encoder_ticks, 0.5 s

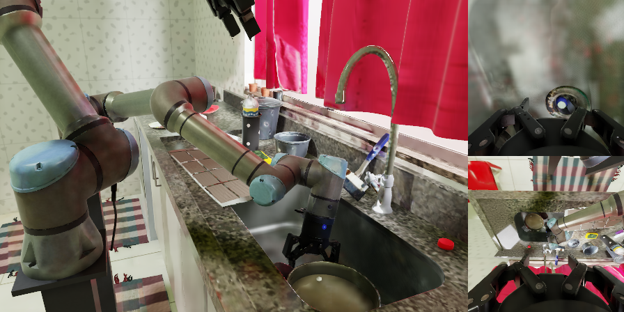R joints 44 -128 110 -95 -69 -40, 374 -363 602, 50 0 -86, 0 100 0, 88. L joints 37 -11 36 -113 -109 50, 561 -350 -1, -27 -16 -95, 95 -22 -23, 87. Camera 127 -974 602, 32 88 -34, 94 -34 0
2551,597,3296,967,1259,1588,88,2471,1919,2455,766,813,2615,87

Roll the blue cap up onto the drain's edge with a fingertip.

2551,597,3296,967,1259,1588,88,2469,1932,2427,781,812,2613,87
